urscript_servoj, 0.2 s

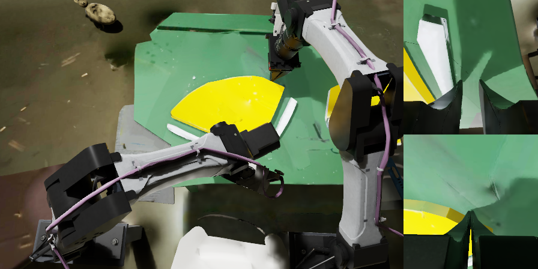R joints 14 141 121 -61 -8 11, 454 -163 14, 10 17 -98, 7 -98 -16, 0. L joints -62 121 86 -52 -3 51, 211 -8 14, 7 -1 -100, -92 39 -7, 20. Camera 66 -12 739, 28 5 -96, 4 -100 -4
servoj([0.2430, 2.4694, 2.1089, -1.0709, -0.1445, 0.1959]) # right
rq_move(255) # right
servoj([-1.0827, 2.1193, 1.4981, -0.9081, -0.0602, 0.8914]) # left
rq_move(197) # left

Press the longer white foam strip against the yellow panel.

servoj([0.2470, 2.5018, 2.1153, -1.0798, -0.1501, 0.1918]) # right
servoj([-1.0607, 2.1825, 1.5541, -0.9172, -0.0485, 0.9126]) # left
rq_move(149) # left
